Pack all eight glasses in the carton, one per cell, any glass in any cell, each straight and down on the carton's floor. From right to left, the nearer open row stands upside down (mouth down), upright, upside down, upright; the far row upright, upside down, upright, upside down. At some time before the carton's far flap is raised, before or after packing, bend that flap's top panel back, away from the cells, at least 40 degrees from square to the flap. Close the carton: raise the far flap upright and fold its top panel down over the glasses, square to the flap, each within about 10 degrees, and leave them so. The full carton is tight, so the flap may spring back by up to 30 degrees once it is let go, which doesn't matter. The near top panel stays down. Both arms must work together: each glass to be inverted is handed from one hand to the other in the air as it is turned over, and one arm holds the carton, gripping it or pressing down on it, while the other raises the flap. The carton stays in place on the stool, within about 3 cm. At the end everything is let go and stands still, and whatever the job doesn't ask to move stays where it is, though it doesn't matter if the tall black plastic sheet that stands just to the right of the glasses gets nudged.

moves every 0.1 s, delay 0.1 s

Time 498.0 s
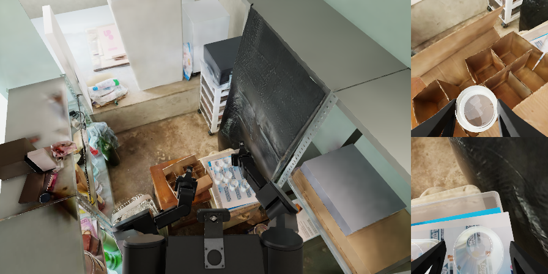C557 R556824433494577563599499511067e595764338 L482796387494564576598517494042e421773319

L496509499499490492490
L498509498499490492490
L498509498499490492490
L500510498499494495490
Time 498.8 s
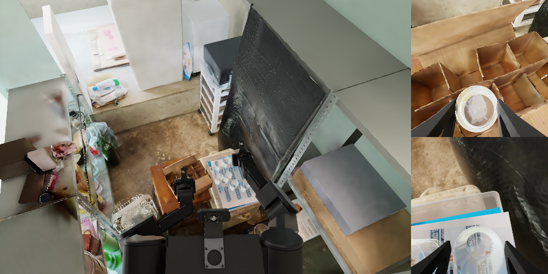C557 R556824433494577563599499511052e595764338 L479801387489565575599504512042e425778313

R500500500500500500491 L503502499
R500500500500500500491 L502502499
R500500500500500500491 L503502499
L502501499499500500514
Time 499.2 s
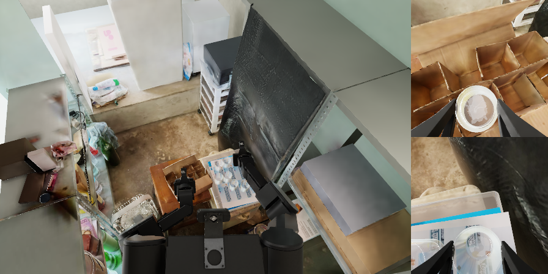C557 R556824433494577563599499511049e595764338 L479802387489565575599503512042e426779313

L501501499499500500514
L501500500500501500511
hold
hold
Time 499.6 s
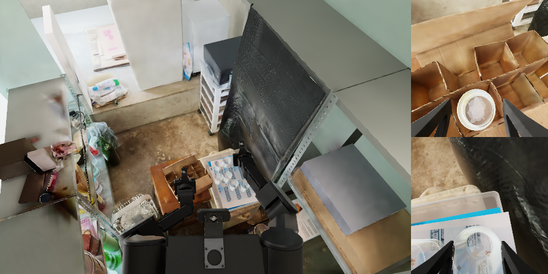C557 R556824433494577563599499511049e595764338 L480802387489566575599503511055e426779313

hold
R500495500
R500490500
R501476501 L500485500500500497512
R501462502 L500469501501500494512
R501452503503499502490 L502464505505500488507
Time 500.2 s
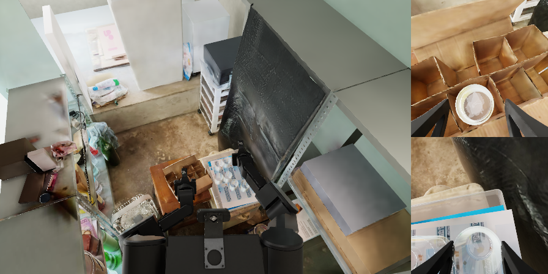C557 R554821432493579561599501511049e596764338 L481801385491569572599501511062e426779313

R507450504504500502490 L498467510507499485500e496502491
R510460503504500502490 L494482505503498489500
R501468497502500510490 L496488500502498487500
R497473490500501516490 L502488500502499483500
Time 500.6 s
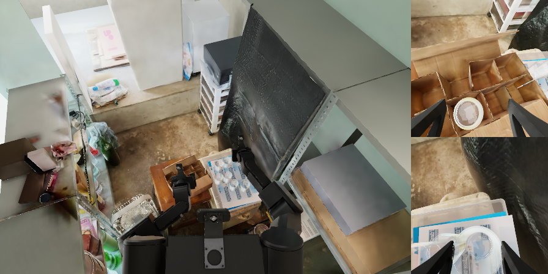C557 R551808431488578562599506513049e600762338 L482792388503565576598483511066e425779310

R497475486500501518490 L497484502504497481500
R497483481498500518490 L501484502503498480500
R497488479498501518490 L501486501503498480500
R497484481499501518490 L501487502504498480500
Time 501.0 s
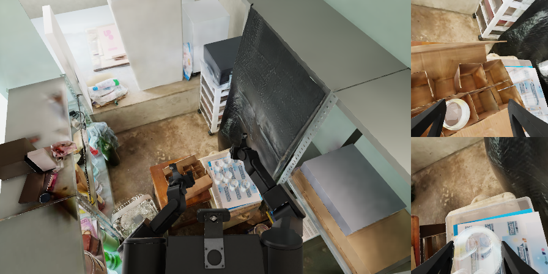C557 R545798427467573560594532512049e602764333 L482788388518560578590458511066e426782302

R496482481499501518490 L498489502503498481500
R497482482499501518490 L498491501502498481500
R495484482498500518490 L496491502503497481500
R493485482498500518490 L496493502503497481500
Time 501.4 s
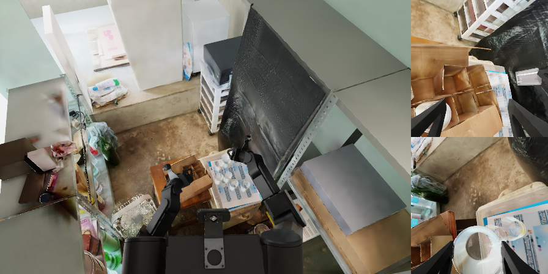C557 R541791420448564557582557511049e603769326 L483784389533549581575435509066e429786292

R490485482498501519490 L496495501502498481500
R487485481498501520490 L494497502502497482500
R479487480499500520490 L493501503501497482500e520507478
R478488481499500520490 L495504502500498481500
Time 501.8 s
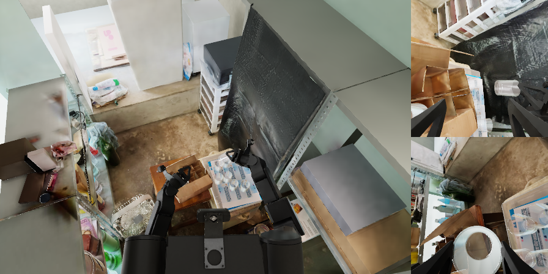C557 R536786414433551555564576508049e602774319 L483780390544534583554416505066e435789284

R476491481498500520490 L494505503500497481500
R476492482498500519490 L494505503500497482500
R473493481498500520490 L494505502500497482500
R472495481498501520490 L495505502500498482500
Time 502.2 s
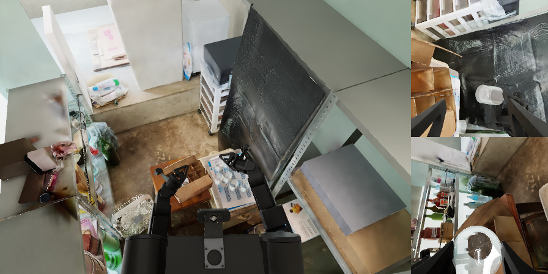C557 R525782407421532552541591506049e594780313 L482778391550517585529404502066e442791278

R484499487498501512490 L496507501499498490500
R486499488498500510490 L497507502499498492500
R489496490499501511490 L501503502501499489500
R484498488499501512490 L500504502500499488500
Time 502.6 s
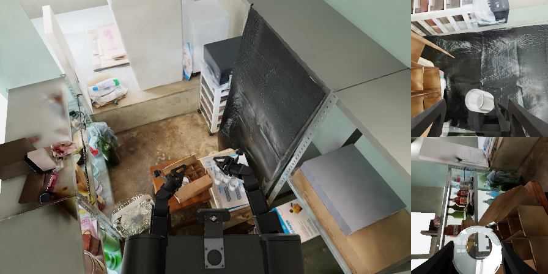C557 R517780403416518551523597504049e587785308 L481778391551506586512401500066e446791275

R489502489498500508490 L500508501498499493500
R495502493498501506490 L503506500498499497500
R497501495499501506490 L507503501
R494503493498501506490 L509502501e499500502
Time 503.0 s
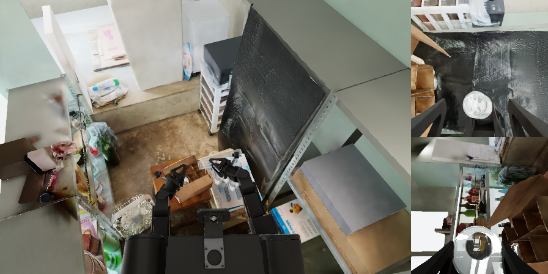C557 R512778400414509550512599503049e582787305 L481779392551502586504400500066e449792275

R494505493498501506490 L509503501500500498500e496500502
R497504494498501505490 L509503500
R498505495497501505490 L505505501
R498505495498501505490 L505503501
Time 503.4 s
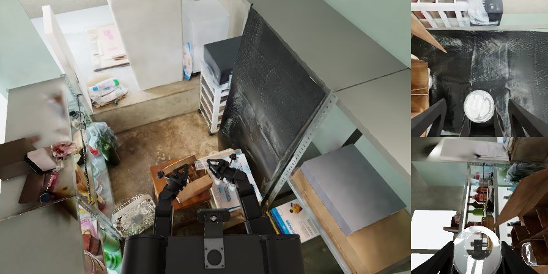C557 R508777398413503549505600503049e578789303 L485778392551500586500400500066e450792275

R498506496498501504490 L506502501
R501507496498501502490 L503502501
R503506498 L502502501e494499503
R504506498 L501501501e494499503
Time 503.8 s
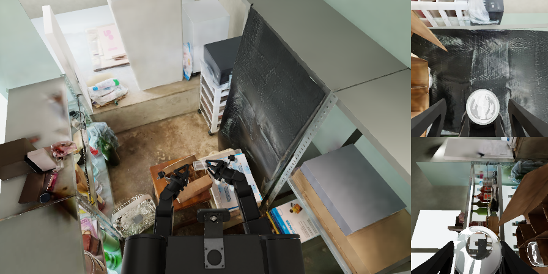C557 R507777397413500549501600502049e576789302 L486779392550500586500400500066e450792275

R504506498 L502501501
R504506498 L498501501
R504506498 L498502501
R503505498
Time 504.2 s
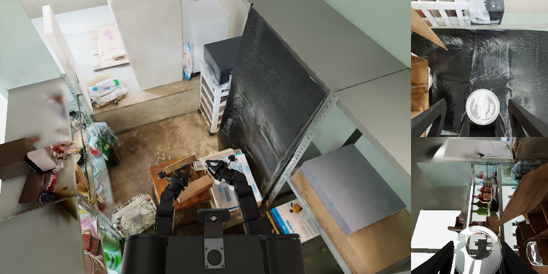C557 R507778397413500549501600502049e577789301 L486779392551500586500400500066e450792275

R502502499
hold
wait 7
L506499501
L511498502
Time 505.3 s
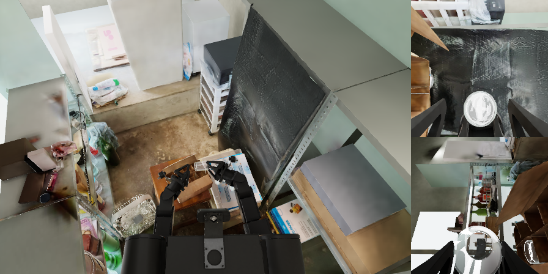C557 R508779397413500550501600501049e577789300 L486779392551501586501400500066e449792276

L514498502
L513499502
L510499501
L511498501e499500504
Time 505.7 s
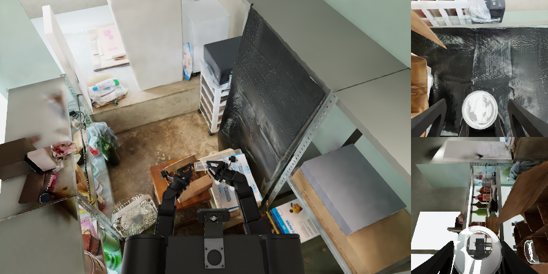C557 R508779397413500550501600501049e577789300 L489779393551501586502400500066e449792277

L510498501e497500505
L513499500
L507501501
L505501501
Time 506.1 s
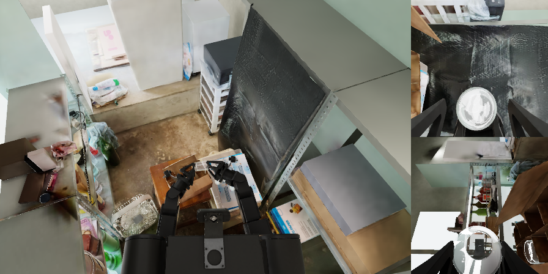C557 R508779397413500550501600501049e577789300 L493779394551500586501400500066e450792278

L504500501
L502500500
L502500500e495499502
L502499500e496499502
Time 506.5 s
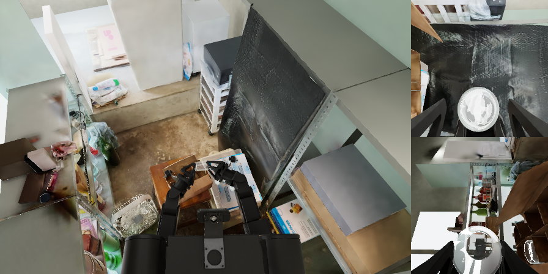C557 R508779397413500550501600501049e577789300 L493779394551501586501400500066e449792279

L502500499
hold
hold
hold
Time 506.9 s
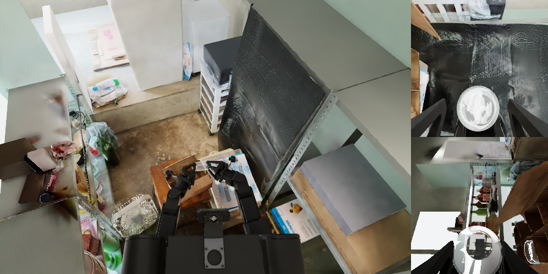C557 R508779397413500550501600501049e577789300 L494779394551501586501400500066e449792279

L500500500500500499467
L500500500500500499467
L500500500500500499480
L501501500500500499491
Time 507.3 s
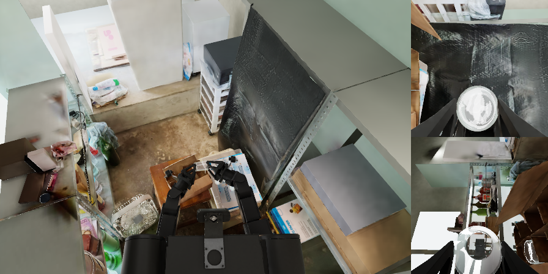C557 R508779397413500550501600501049e577789300 L494779394551500586501400500043e449792279

L500501500500500499491
L500501500499500500491
hold
hold
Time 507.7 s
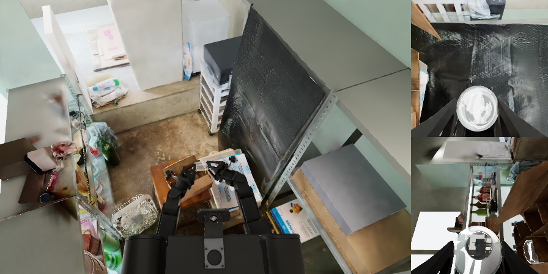C557 R508779397413500550501600500049e577789300 L494779394551500586501400500043e449792279

R500499500500500500520
R500500500500500500520
R500500500500500500516 L500498499
hold
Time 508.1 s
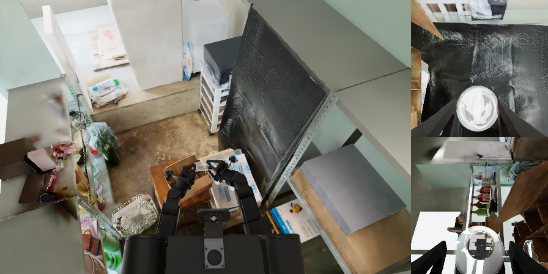C557 R508779397413500550501600501066e577789300 L494780394551501586500400501043e449792279

hold
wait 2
R513502502500501493500 L497499499502502507490
R527503503500502487500 L494499499503504515490
R530502501503502481500 L494498501503505520490
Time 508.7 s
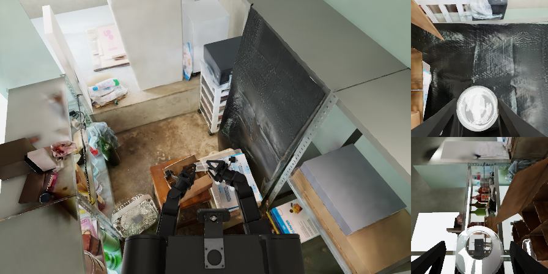C557 R509780397414504550504600498067e578789300 L494780393552504585506400501043e447792280

R528504500504502478500 L498492503504505520490
R516504497503501479500 L504489503505506519490
R509504494503500480500 L505490503505506518490
R510502495504500480500 L503493503504505519490
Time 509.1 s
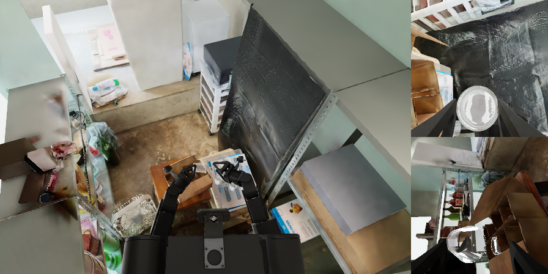C557 R518785396420526554530595498067e587787301 L493780394554517582533406497043e438789286

R512502496504500479500 L504493503504505519490
R512501497504500479500 L505492503504506519490
R511499498504500480500 L504493503504506519490
R511500498504500480500 L503493504504506519490e487490525
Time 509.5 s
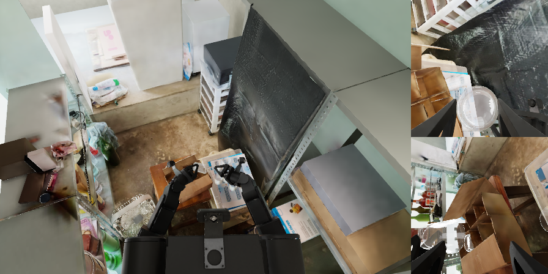C557 R523789394431546556555584498067e593784303 L494780395553530579557418492042e431786294

R511501497504499479500 L504494503503505519490e489490525
R512502497504499479500 L504494503503505518490
R512502498504500480500 L505493503504506519490
R512504497503500480500 L501494504504505519490
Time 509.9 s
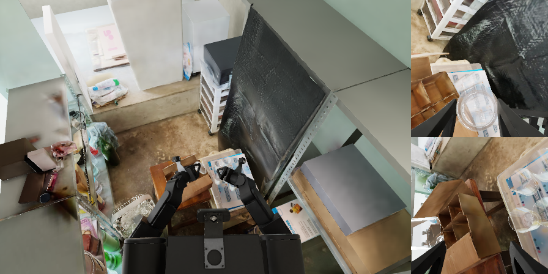C557 R528793392448561559575566498067e598781307 L496779396549542577576437486042e426782304

R512505496502499480500 L503495503504506519490
R514506497503499479500 L502496504504505519490
R515508497503500479500 L501497505503505519490
R515512495502500480500 L501498505503505519490
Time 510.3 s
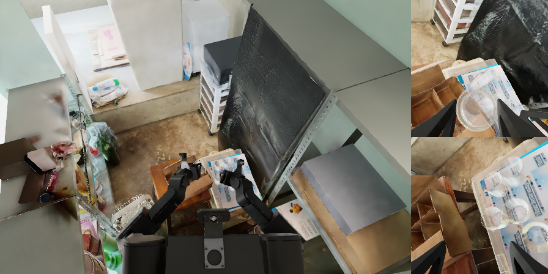C557 R533798390467572561590543497067e602777312 L497778397542551575589459478042e422776315

R516515495502500480500 L499499506503505520490
R520521496502500479500 L497502507502504520490
R522525496501500478500 L495504509503504520490e498484522
R523529497501501480500 L494506510503504520490e498485519
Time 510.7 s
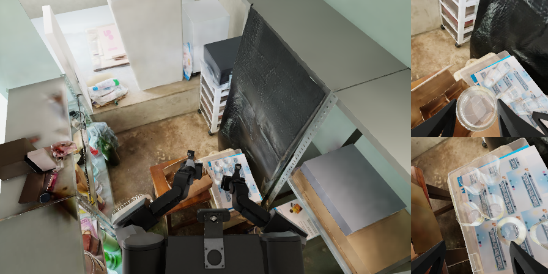C557 R538804387487576563598519497067e603775316 L498777398533559574594485471042e421769325

R521527500501501483500 L493508509501503519490
R517518501501501489500 L493505508501502513490
R510515504500500494500 L495505508502501511490
R507514507501500497500 L495509505502501512490
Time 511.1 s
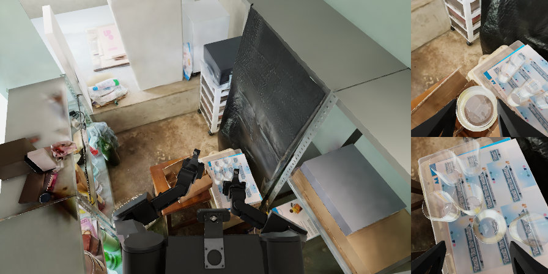C557 R543813386500577564600503496067e603775317 L497778400524563574594505466042e421765331

R507516508 L498510505501502512490
R506511505 L497505506501501508490
R504507501 L499505505501500504490
R500504499 L501506503
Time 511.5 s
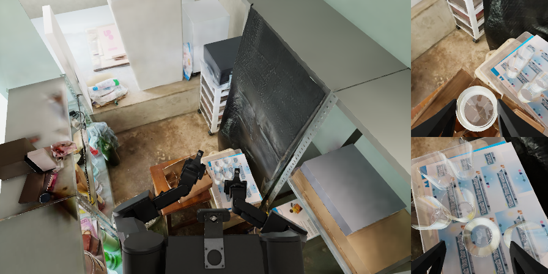C557 R546816389503576565600500496067e603774317 L497781400518565574592516464042e421763334

R500503499 L503508501
R499503499 L503508500
R500503499 L506509499
R499502499 L508510498
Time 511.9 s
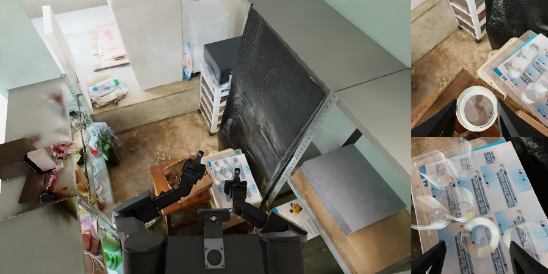C557 R546817389503576565600500496067e603775317 L497782401517564575592518464042e421763334

L506509497
L503508497
L502505499
L502505499
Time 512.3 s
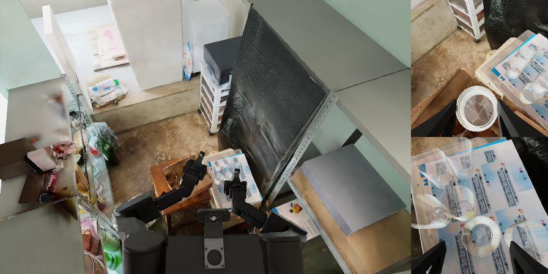C557 R546817388503576565600500496067e603775316 L498784401517564575592518464042e423764334

L502505499
L502505499
L502504498
L501503499
hold
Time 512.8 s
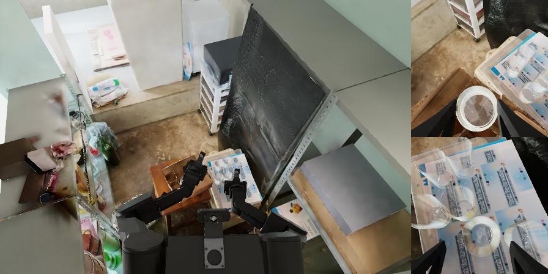C557 R546817388503576565600500496067e603775316 L499785400517565574592518464042e423764334

hold
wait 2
R501506501 L504503498
R502512502 L507506496499500502490
R503515501 L511509494499500503490
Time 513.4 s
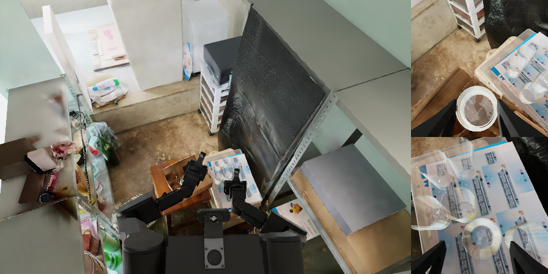C557 R545818389502575566600500496067e602775316 L499785400516565575592518464042e424765334

R503514501 L512508496499501502490
R502509506 L509508498
R502507509 L505509499
R502504509 L505508498
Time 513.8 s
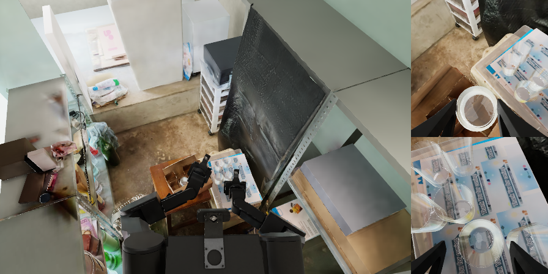C557 R546823390503576565600500496067e601776316 L503788399515565574591520464042e428766334

R502501507 L508506496
R501499505 L509503496
R501498504 L508503496
R501497504 L504503498
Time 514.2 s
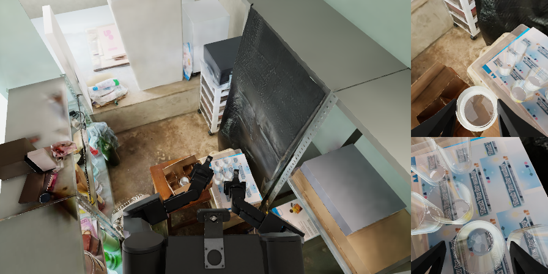C557 R546825391503577564600499496067e600776316 L506790398515566574591520464042e430767334

R501497504 L503504499
R501497504 L501505500499498499490
R501497504 L499507500499497498490
R501497504 L498506500499497498490
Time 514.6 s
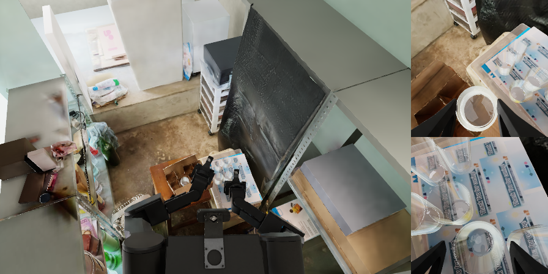C557 R546825391503577564600500496067e601776316 L507791398515566574592519465042e431768334

R500497503 L497507500499497498490
R500498503 L497506502500496497490
L497506502499496497490
L498503501499498498490
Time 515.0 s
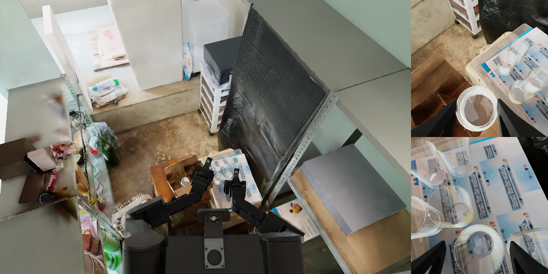C557 R546824392503577564600500496067e601776316 L506794398513565575593517469042e432770332

L498499502
L498499502
L498499502
L498500501
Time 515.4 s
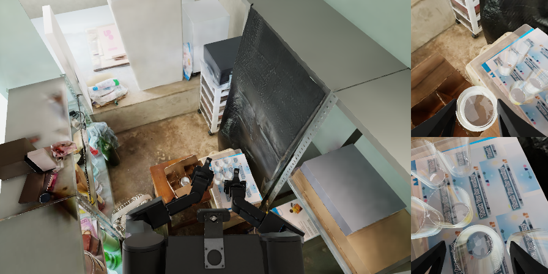C557 R546824392503577564600500496067e601776316 L506794398513565575594516469042e432771332

hold
hold
hold
R500500500500500500472 L498504501499497498490
R500500500500500500472 L497508500499494496490
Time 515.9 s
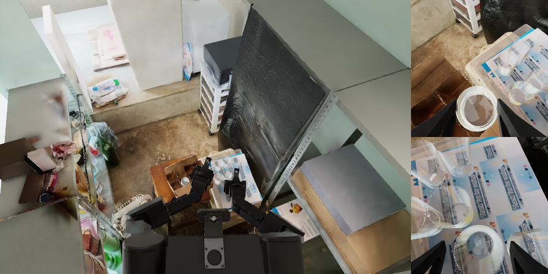C557 R546824392503577564600500496062e600776316 L506794398513565575594515470042e433771331

R500500500500500500483 L497512500498492495490
R500500500500500500492 L498514499498492494490
R500495500500500500492 L498512501498492494490
R500490500500500500492 L497512500498493495490
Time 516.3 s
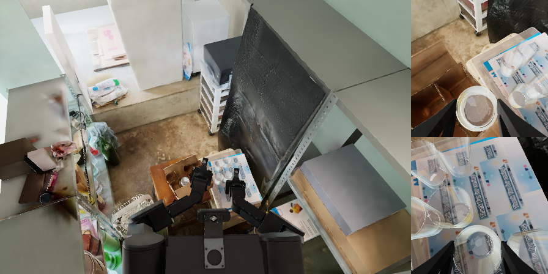C557 R546824392503577564600500496048e600776316 L504798399510565575598507480042e434774328

R500489501 L500511500499496497490
R499492501 L501511499
R501495500 L502507499
R502496499 L502503500
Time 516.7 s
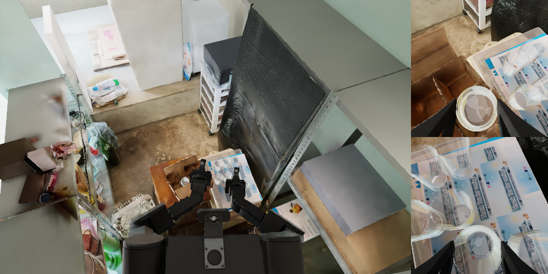C557 R546823392503577564600501495048e600776317 L503802398509566575599504485042e436776325

R502496499 L502500500500500500514
R502496499 L502500500500500500514
R500497500 L503500500500500500511
L503499500
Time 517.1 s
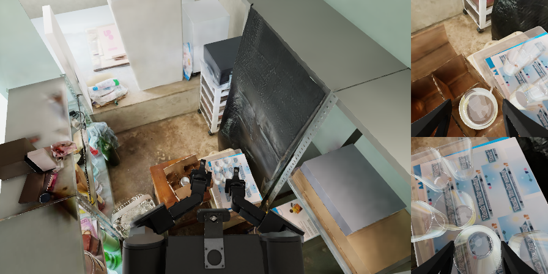C557 R545822392502577564600501495048e600776317 L503802398509566575599504485054e436777325

hold
hold
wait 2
R502500500
R502500500 L492487502502498499460
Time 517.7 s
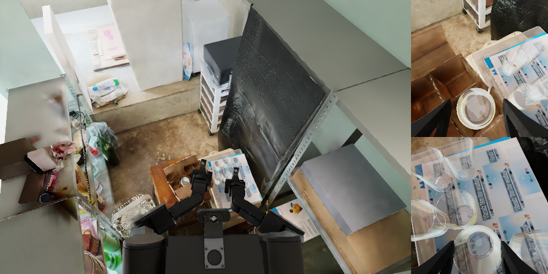C557 R545822392502576564600501496048e600776317 L504802398509566575599503485055e437777325

L485474504504496499460
R502500500 L487474504505497499460
L476481509508494499480
L462491510510490499500
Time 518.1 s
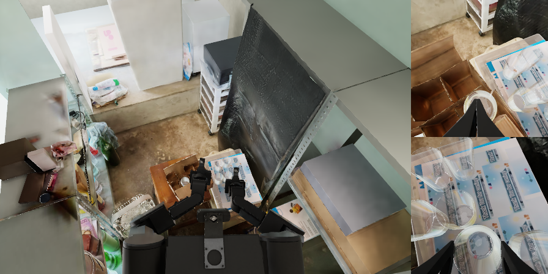C557 R545821392502576564600501496048e601776317 L502796399507563577599502490000e436776325

L458497508508489499500
L459503504506490500500
L460500508507491499500e487506481
L467500508504493500500e489504485
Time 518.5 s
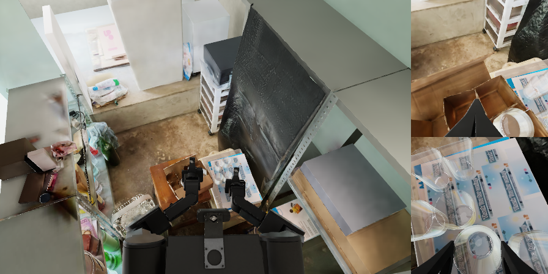C557 R545821392502576564600501496048e601776317 L489793403497553585600500503000e432777321

L469504511501496501500
L474503517
L466504524
L464502528500498502500
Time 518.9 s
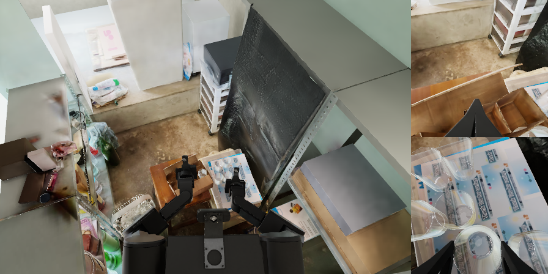C557 R545821392502576564600501496048e601776317 L481795407495551586600499506000e429778318

L470502532
L473505532501498502500
L474509530498497502500
L475510529496498502500
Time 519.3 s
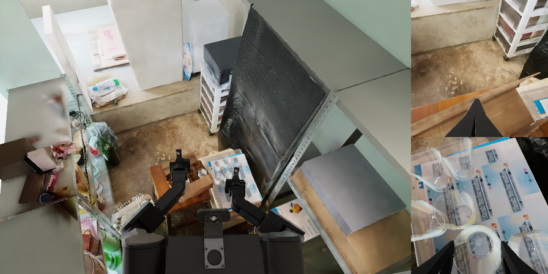C557 R545821392502576564600501496048e601776317 L473798417495552585600499506000e426775321

L478509528494498501500
L479510527492498501500
L481512523494498501500
L482513520498498501500
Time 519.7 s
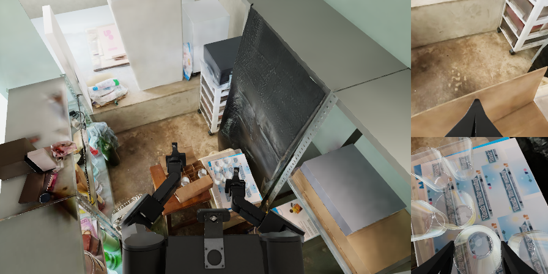C557 R545821392502576564600501496048e601776317 L467802426494559580600500507000e426771327

R500485500 L486516516
R500470500 L488517515
R497458504502498503490 L492510510
R494456506502498505490 L494503505
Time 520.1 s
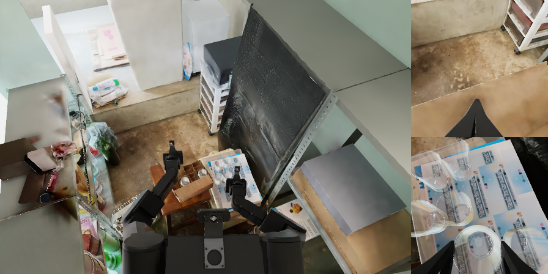C557 R546815391503578563600500495048e602774319 L463809431494560580600501508000e427770329

R495470502501499505490 L497498503
R492479503502499509490 L503486494
R492485502500499514490 L508475485
R496487502499500513490 L513471484502502499500
